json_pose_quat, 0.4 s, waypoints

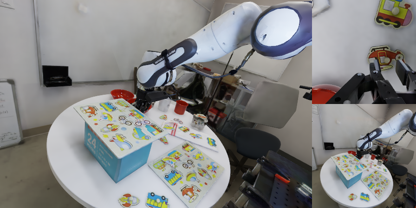R 741 -4 67, 0 0 -100, -2 100 0, 31. Camera 254 499 485, 56 -72 -42, -69 -68 24
{"arm": {"position": [0.741, -0.004, 0.067], "rotation": [0.000, 0.012, -1.000, -0.002], "gripper": 0.031}}

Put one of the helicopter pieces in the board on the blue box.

{"arm": {"position": [0.751, 0.006, 0.019], "rotation": [0.003, 0.003, -1.000, 0.001], "gripper": 0.030}}
